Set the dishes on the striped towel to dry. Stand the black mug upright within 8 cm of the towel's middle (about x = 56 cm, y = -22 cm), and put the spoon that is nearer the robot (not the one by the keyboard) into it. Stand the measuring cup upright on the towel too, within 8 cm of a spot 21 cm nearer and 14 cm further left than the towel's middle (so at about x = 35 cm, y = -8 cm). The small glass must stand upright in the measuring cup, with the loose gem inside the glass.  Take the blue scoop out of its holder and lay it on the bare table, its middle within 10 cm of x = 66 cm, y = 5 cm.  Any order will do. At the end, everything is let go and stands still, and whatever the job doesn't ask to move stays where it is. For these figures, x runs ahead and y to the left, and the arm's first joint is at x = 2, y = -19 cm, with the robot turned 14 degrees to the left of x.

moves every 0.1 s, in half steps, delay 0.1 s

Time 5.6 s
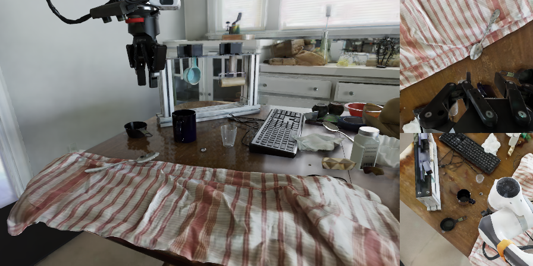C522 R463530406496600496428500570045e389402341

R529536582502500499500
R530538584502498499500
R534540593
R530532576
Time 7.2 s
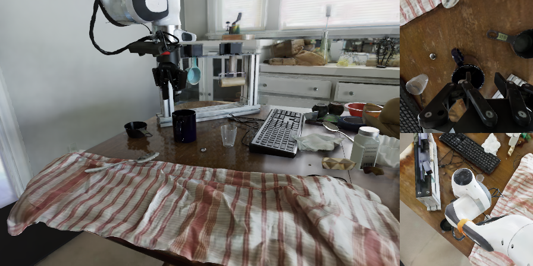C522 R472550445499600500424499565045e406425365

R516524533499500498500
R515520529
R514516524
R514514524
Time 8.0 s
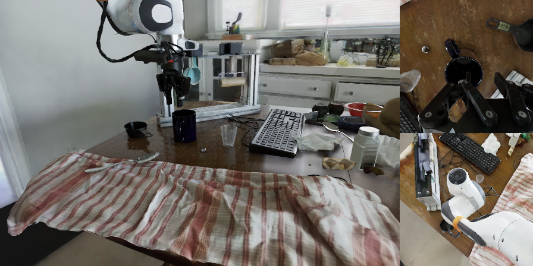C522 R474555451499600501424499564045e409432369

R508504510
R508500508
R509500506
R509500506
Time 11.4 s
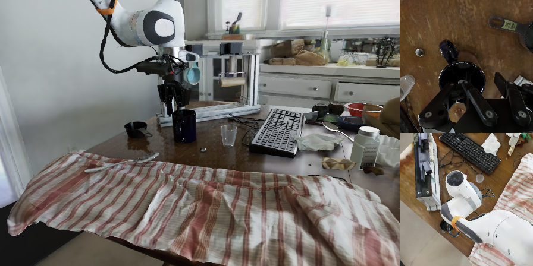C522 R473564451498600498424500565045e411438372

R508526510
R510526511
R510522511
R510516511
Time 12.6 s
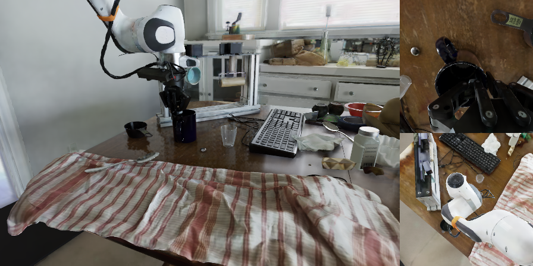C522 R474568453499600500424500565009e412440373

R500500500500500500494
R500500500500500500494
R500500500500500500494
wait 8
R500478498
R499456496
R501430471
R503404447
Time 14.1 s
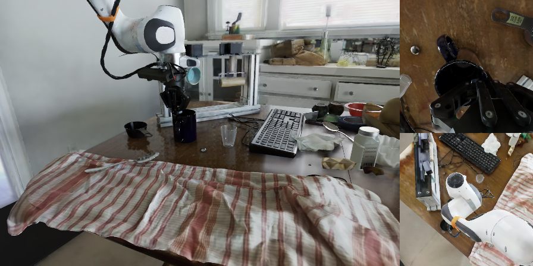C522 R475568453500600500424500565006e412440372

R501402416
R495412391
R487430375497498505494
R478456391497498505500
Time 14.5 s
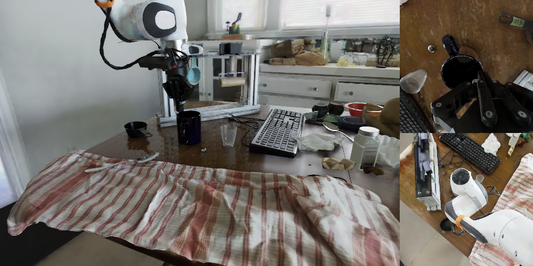C522 R479558446502600501425501566001e410433368

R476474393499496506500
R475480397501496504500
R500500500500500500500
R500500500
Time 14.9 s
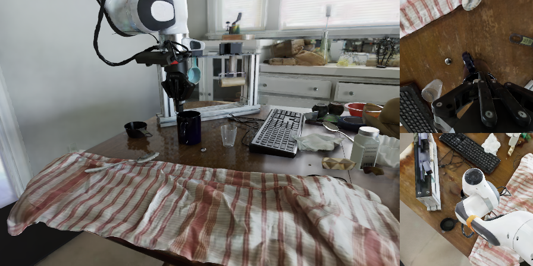C522 R479555434502600499425502566000e409426363

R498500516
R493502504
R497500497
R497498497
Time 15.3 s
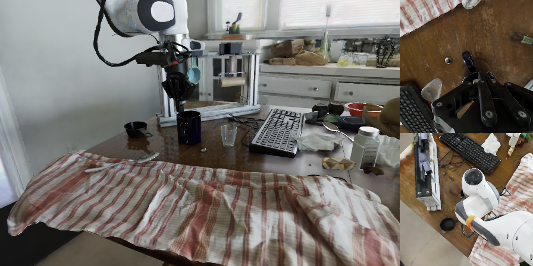C522 R480556435502600499425502566000e409426363

R499498498
R497498497
R497480503
R496464507
R493464529499500504540
R487466542499500506540
R482474547499500506540
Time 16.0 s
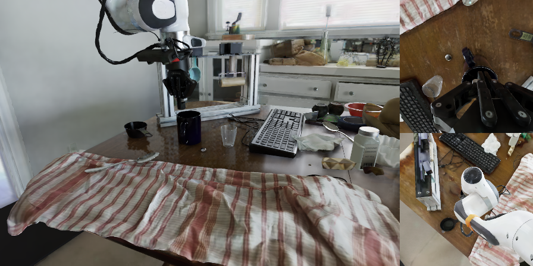C522 R481553437503600499425502566007e409426363

R482494545499500506534
R484512537500500506524
R489522528500500508515
R492524523500500508506
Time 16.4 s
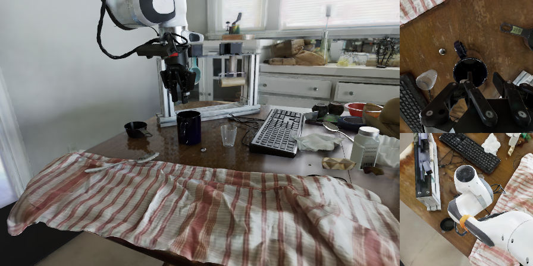C522 R479551443502600499424502565043e408428365

R493520519500502506500
R493516521500500506500
R491512520500500506500
R488510522500500506500
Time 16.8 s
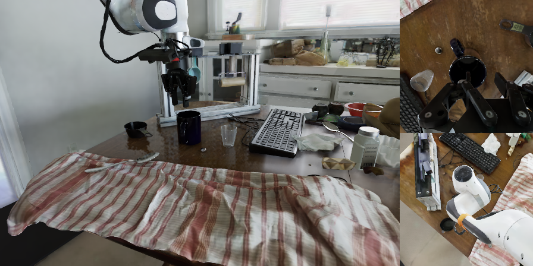C522 R479554445502600499424502565046e410431367

R490506516499502506500
R489504512499502506500
R490500508499502506500
R491498504
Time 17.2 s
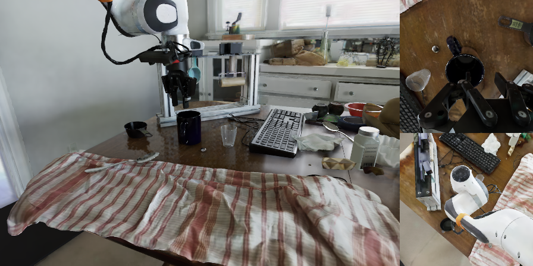C522 R479556447501600499424501565046e410432368

R491498502
R491498502
R491498502
R493500502
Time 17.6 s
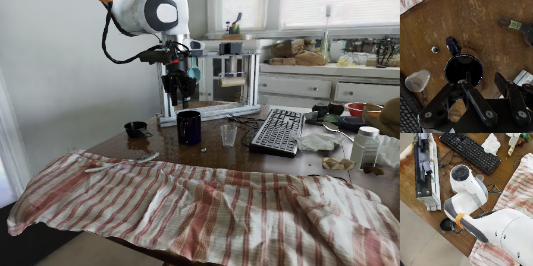C522 R478555447500600499425501566046e410433368

hold
hold
hold
hold
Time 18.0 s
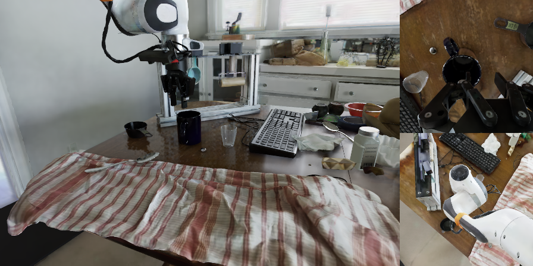C522 R478556448499600499425500566046e410433368

hold
hold
hold
hold
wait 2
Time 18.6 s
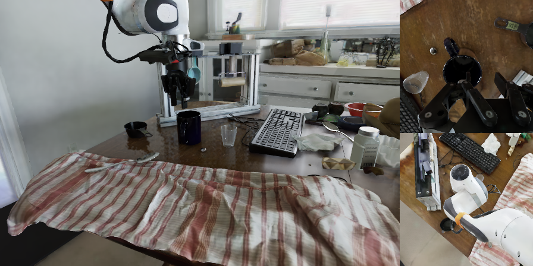C522 R478556448499600499425500566046e410433368

hold
R505516503502498499500
R509532506
R509532506
R510538509
R510538509
R510536509
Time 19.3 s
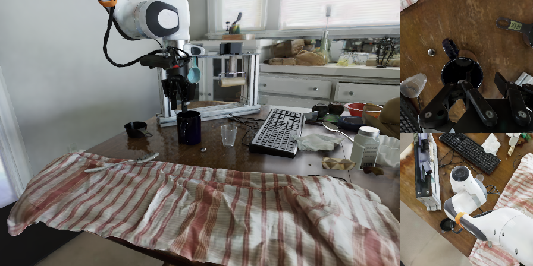C522 R478560448498600498425500566046e411435369

R510528509
R509524506
R509520506
R509520506
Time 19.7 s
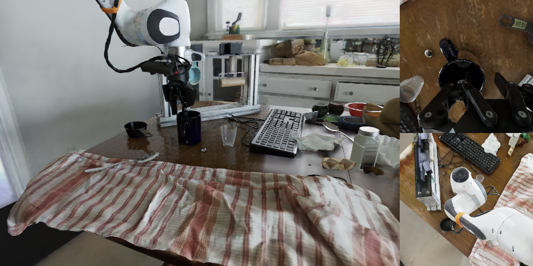C522 R478564448498600499425499566046e412438370

R509520506
R509520506
R509520506
R509514506
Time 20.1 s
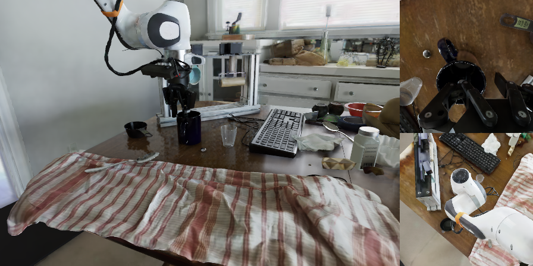C522 R478566448498600499425499566046e413439371

R509510504
R509504504
R509502504
R509502504503498497460
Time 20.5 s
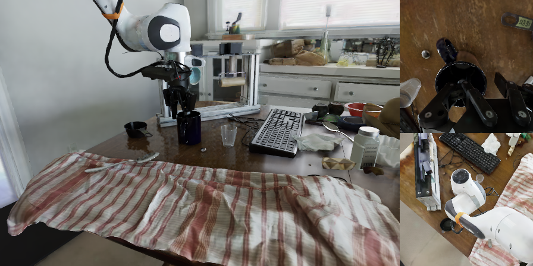C522 R478568448498600499425499566046e413440371

R507502504503498497460
R505504503503498497460
R504504501500498498466
R502502499500498498476
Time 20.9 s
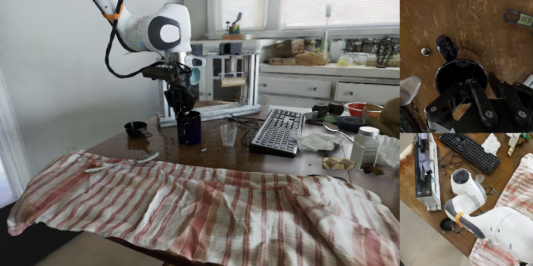C522 R479568449499600500425499566019e413440371

R500500498500500500487
R500500498500500500494
R500500498500500500494
R500500498500500500494
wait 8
R499480496
R499458496
R499432473
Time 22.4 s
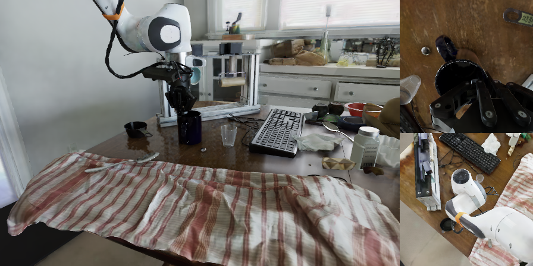C522 R479568449499600501425499566006e413440370

R498408452
R495406424
R489414404
R482428392
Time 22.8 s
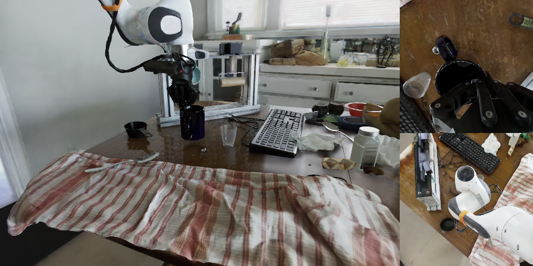C522 R482561444500600501424500565006e413435367

R478446418
R477458420
R477466420
R480470408
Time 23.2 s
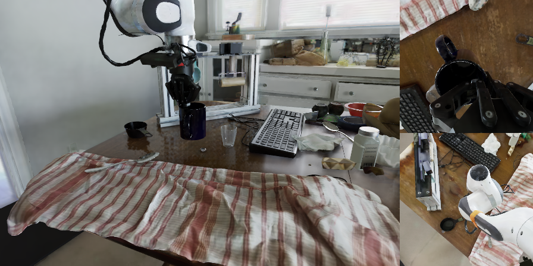C522 R482556431499600500424499565006e411426360

R484470426
R485468420
R486468418
R487468408
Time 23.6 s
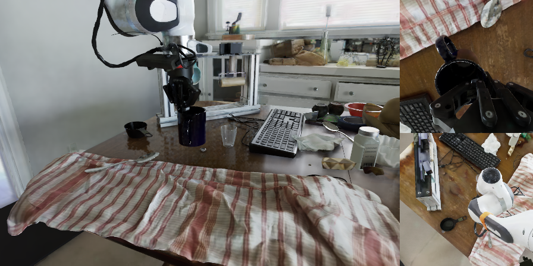C522 R482556419499600500424499565006e410422355

R487470429
R486470424
R487470420
R488470410
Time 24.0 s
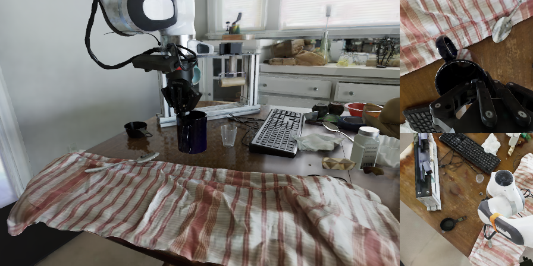C522 R482556407499600500424499565006e409418351

R487470429
R488470425
R489472423
R489472413
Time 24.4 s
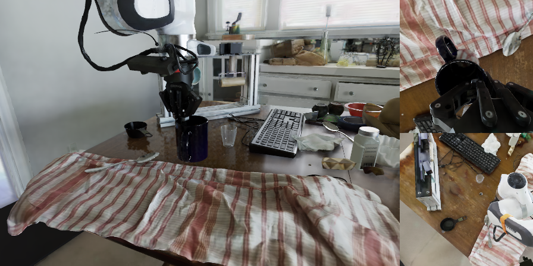C522 R483556395499600500424499565006e408415346

R491472432
R492474428
R490478425
R491480415
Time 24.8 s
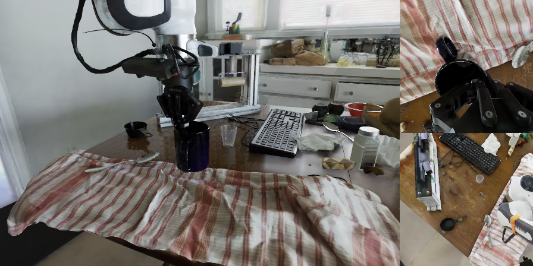C522 R483556384498600500424499565006e407413342

R491480432
R491488430
R492492436
R493498438
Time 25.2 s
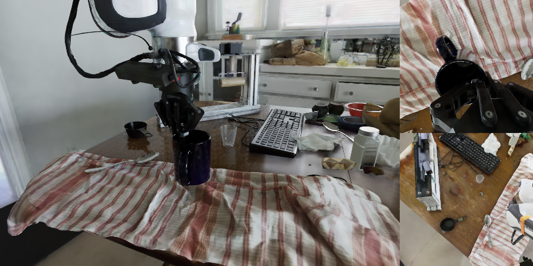C522 R483557372498600500424499565006e407411338

R494494451
R495500464
R495504478
R495508486
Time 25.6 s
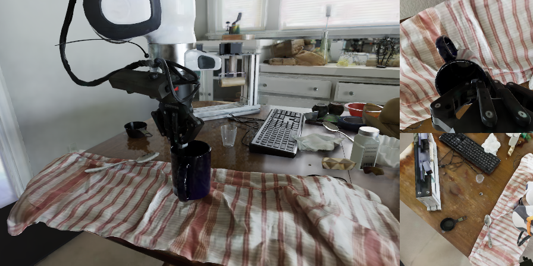C522 R483560364498600500424499565006e408411336

R498510491
R500512492
R503506495
R503506497
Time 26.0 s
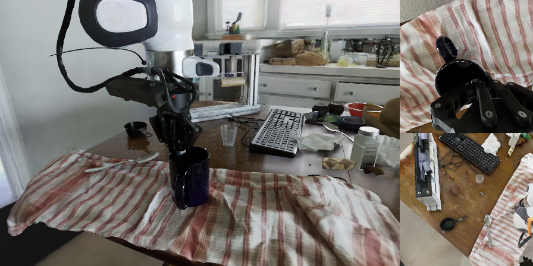C522 R482563362499600500424499565006e409412336

R504506501
R504510501
R501510502
R501508502
